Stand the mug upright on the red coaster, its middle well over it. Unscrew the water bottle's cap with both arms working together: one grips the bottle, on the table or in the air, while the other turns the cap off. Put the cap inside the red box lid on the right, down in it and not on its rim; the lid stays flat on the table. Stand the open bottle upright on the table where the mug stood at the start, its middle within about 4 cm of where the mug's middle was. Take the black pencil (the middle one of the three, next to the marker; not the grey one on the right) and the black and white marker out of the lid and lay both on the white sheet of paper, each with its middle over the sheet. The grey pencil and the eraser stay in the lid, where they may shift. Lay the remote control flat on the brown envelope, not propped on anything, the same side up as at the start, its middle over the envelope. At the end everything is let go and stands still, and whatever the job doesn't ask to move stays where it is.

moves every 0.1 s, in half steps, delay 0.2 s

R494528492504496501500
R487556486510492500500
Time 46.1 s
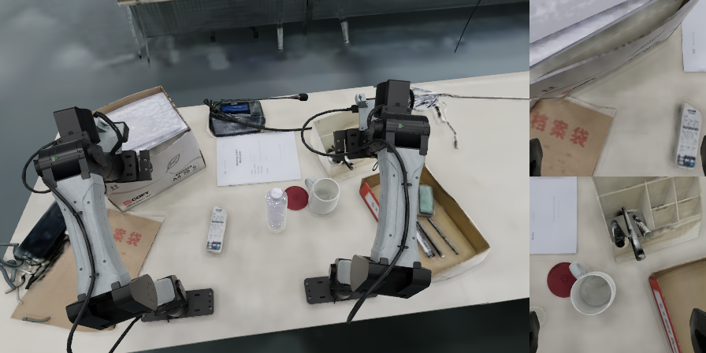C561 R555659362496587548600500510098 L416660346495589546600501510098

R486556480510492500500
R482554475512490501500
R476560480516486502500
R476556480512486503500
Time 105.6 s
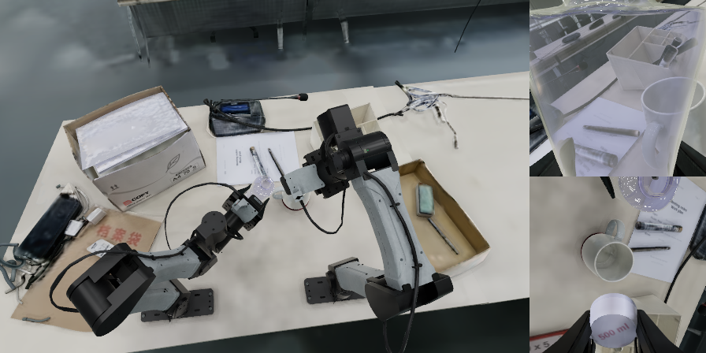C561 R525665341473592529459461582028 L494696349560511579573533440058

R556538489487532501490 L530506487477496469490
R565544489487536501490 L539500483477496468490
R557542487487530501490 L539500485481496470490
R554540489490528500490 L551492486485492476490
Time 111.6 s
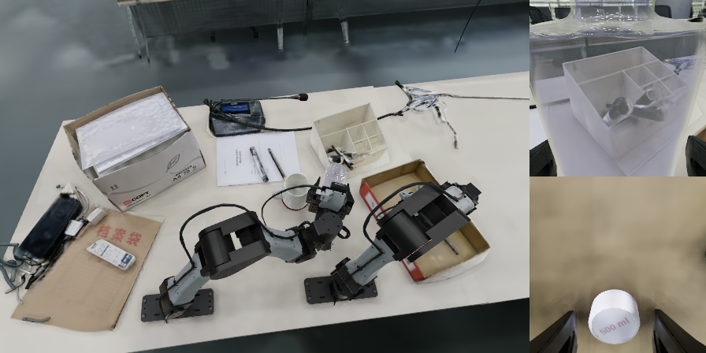C561 R610733332497600504592502539050 L547700359528506596596501472080

R501472502506500491500 L491496479
R501448502510500486500 L487490462
R501432502513500481500 L481484452
R503442505512500484500 L486476457
R498456501509500488500 L489468462
R496464499508500492500 L486472466
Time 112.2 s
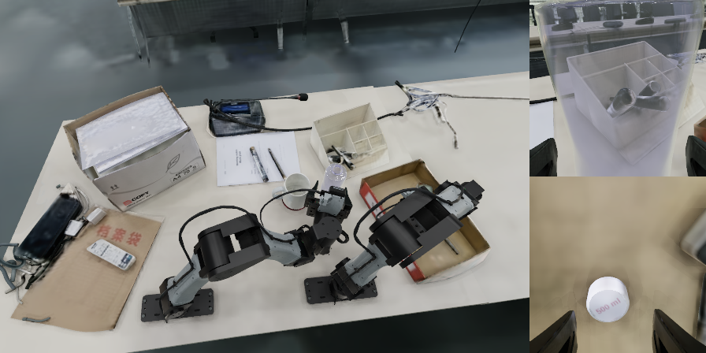C561 R611727332504600509592493539050 L546701356527507596596502473080

R496460499509500490500 L486478464
R498460500509500490500 L488478464
R496466501506498493500 L489478468
R494472499505498495500 L488480472
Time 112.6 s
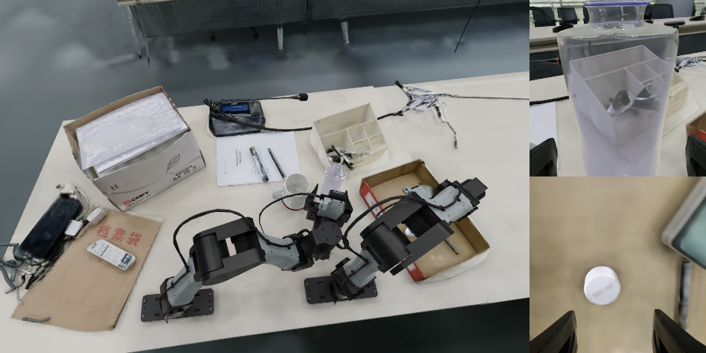C561 R611722332509599512591487538050 L545699352527506596596502473080

R498472501506498493500 L488480472
R500468502508500492500 L488482472
R500468502508500492500 L488482472
R498474501505500495500 L489484477
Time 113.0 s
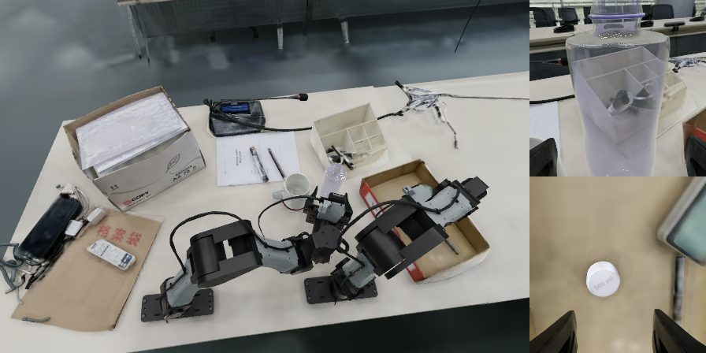C561 R611719332511599513591485538050 L544698350527506596596502473080

R496482501 L492486482
R498486501 L494486484
R499484504505498497500 L493488486
R499484504505498497500 L494486484
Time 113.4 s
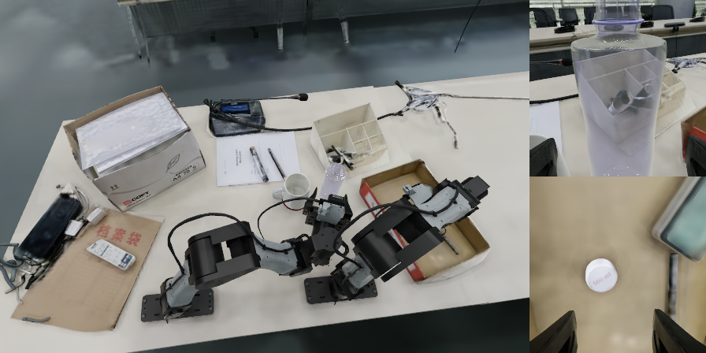C561 R611717332512598514591483538050 L544697349526506596596502473080

R499484504505500497500 L494486484
R499486504 L497488489
R499490504 L498494493
R499496504
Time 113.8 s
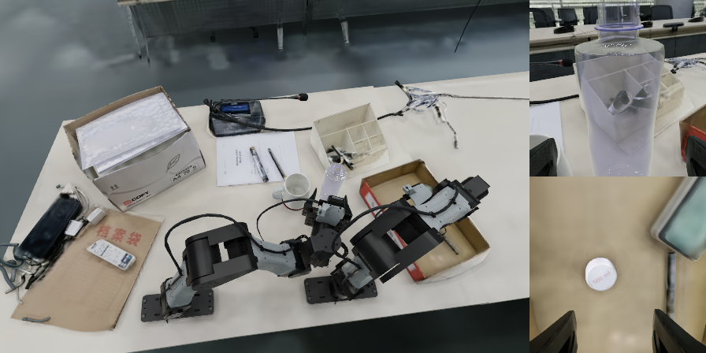C561 R611716332513598514591482538050 L543695347527506596596501473080

R501498502
hold
hold
hold
